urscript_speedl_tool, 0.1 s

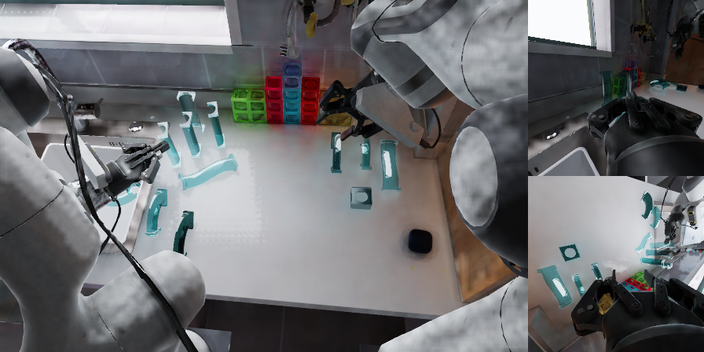R 100 716 568, -57 82 5, -78 -56 26, 64. L -293 817 610, 78 -2 62, 62 0 -78, 6. Camera 1117, -5 84 53, 100 6 0

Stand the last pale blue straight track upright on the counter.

speedl(in_tool([0.000, 0.000, 0.000, 0.01, -0.02, 0.01]), a=5) # right
rq_move(68) # right
speedl(in_tool([0.004, -0.002, 0.001, 0.00, 0.00, 0.00]), a=5) # left
rq_move(255) # left
